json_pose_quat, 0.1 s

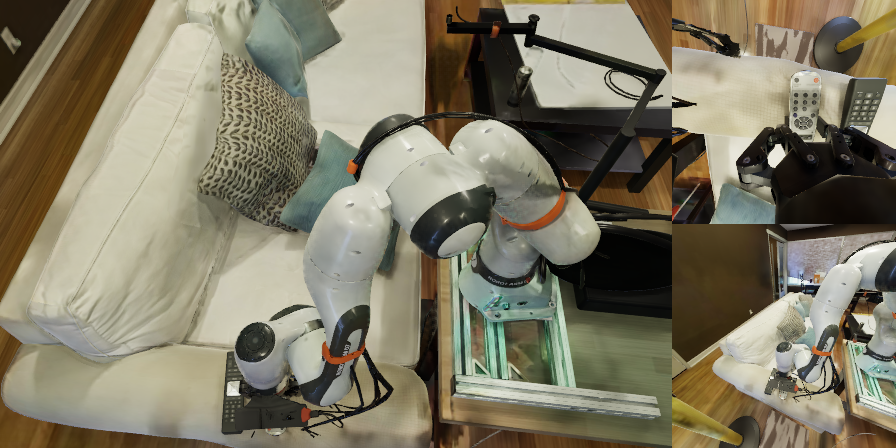R 469 287 361, 0 1 -100, 99 16 0, 47. Camera 303 558 1486, 6 -56 -83, -99 -11 0
{"arm": {"position": [0.469, 0.287, 0.361], "rotation": [0.002, -0.648, -0.762, -0.002], "gripper": 0.047}}

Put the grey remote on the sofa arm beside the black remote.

{"arm": {"gripper": 0.006}}
